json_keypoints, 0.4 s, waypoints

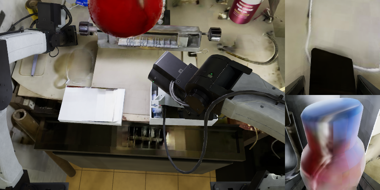R 238 -153 166, 41 -27 -87, 90 -2 43, 53. L 551 275 12, 66 6 -75, 7 -100 -1, 60. Camera 3 1 705, 40 -1 -91, -1 -100 1
{"right": {"points": [188.8, -121.2, 270.4, 205.4, -152.5, 150.1, 271.3, -154.3, 181.9]}, "left": {"points": [472.0, 267.9, 101.6, 554.3, 235.1, 11.5, 548.4, 314.5, 12.3]}}

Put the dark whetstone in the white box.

{"right": {"points": [186.3, -120.4, 275.0, 196.3, -152.5, 152.0, 274.2, -154.5, 189.1]}, "left": {"points": [471.7, 266.9, 106.3, 552.3, 242.7, 15.4, 547.7, 304.0, 15.7]}}
